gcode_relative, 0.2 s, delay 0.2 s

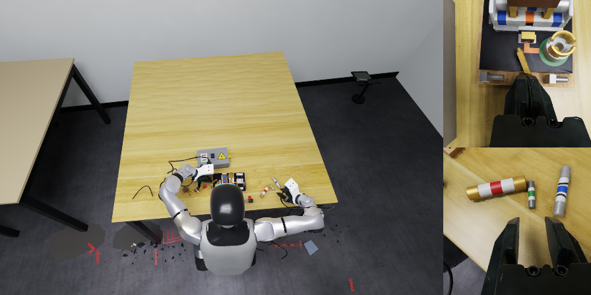R 238 -280 38, 58 51 -63, 65 -76 -1, 25. L 314 76 34, 1 -63 -78, -100 0 0, 0. Camera -199 20 1181, 53 -1 -85, -3 -100 -1

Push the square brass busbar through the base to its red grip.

T1 G91 G1 X0.0 Y0.0 Z0.0 A0.0 B0.0 C0.0 S25.6
T2 G91 G1 X0.1 Y-3.0 Z0.2 A0.1 B0.3 C-0.1 S0.0
